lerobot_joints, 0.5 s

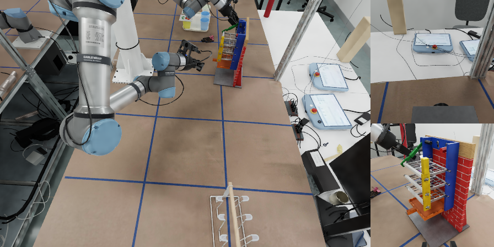R joints 32 -93 117 -19 86 27, 440 -236 276, 58 65 -50, 74 -67 0, 32. L joints -45 -122 -94 -122 -80 -54, 701 224 245, 75 -10 -65, -12 -99 1, 77. Camera 403 -1124 972, -2 58 -82, 100 6 1
{"right_j1.pos": 32.4, "right_j2.pos": -92.5, "right_j3.pos": 117.3, "right_j4.pos": -19.5, "right_j5.pos": 86.4, "right_j6.pos": 26.6, "right_grip.pos": 36, "left_j1.pos": -44.8, "left_j2.pos": -121.9, "left_j3.pos": -93.7, "left_j4.pos": -122.1, "left_j5.pos": -79.7, "left_j6.pos": -54.1, "left_grip.pos": 88}

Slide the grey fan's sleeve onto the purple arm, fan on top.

{"right_j1.pos": 32.4, "right_j2.pos": -92.5, "right_j3.pos": 117.3, "right_j4.pos": -19.5, "right_j5.pos": 86.4, "right_j6.pos": 26.6, "right_grip.pos": 36, "left_j1.pos": -44.5, "left_j2.pos": -122.5, "left_j3.pos": -93.6, "left_j4.pos": -121.7, "left_j5.pos": -79.4, "left_j6.pos": -54.2, "left_grip.pos": 42}
